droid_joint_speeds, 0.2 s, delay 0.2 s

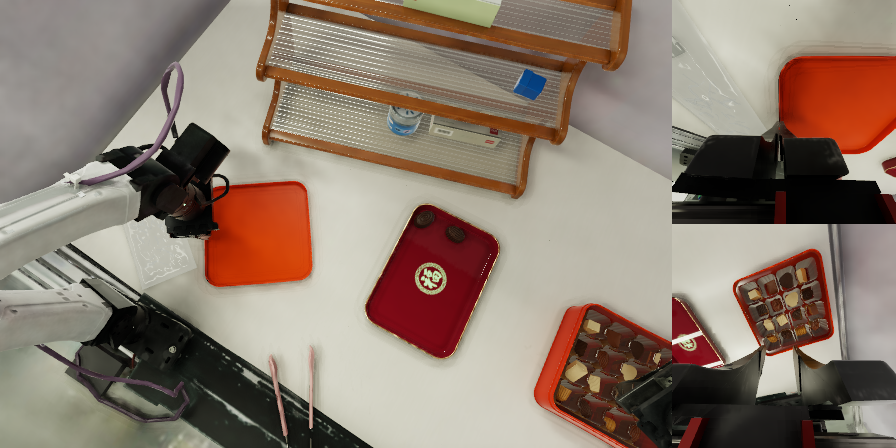R joints -13 81 65 -44 1 1, 311 -387 150, 48 -14 -87, -28 -96 0, 42. L joints -7 80 38 -41 -9 -39, 197 294 25, 13 12 -98, 61 -79 -2, 2. Camera 150 -1 762, 24 14 -96, 53 -85 1

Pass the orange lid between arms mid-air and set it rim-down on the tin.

[0.03, -0.50, 0.14, -0.06, -0.76, -0.09, 0.51, -0.10, -0.13, 0.85, -0.76, 0.12, -0.03, 1.00]
